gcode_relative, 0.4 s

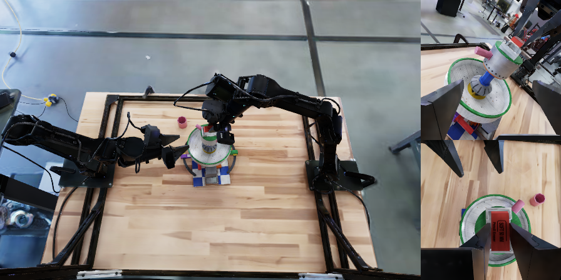R 80 2 277, -5 50 -86, 100 10 0, 19. L 44 105 234, 42 -87 -24, -69 -49 53, 79. Camera -314 6 1024, 42 0 -91, 1 -100 1

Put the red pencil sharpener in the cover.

T1 G91 G1 X-0.1 Y0.2 Z-2.3 A0.0 B0.0 C0.0 S0.0
T2 G91 G1 X0.0 Y0.0 Z0.0 A0.0 B0.0 C0.0 S79.6
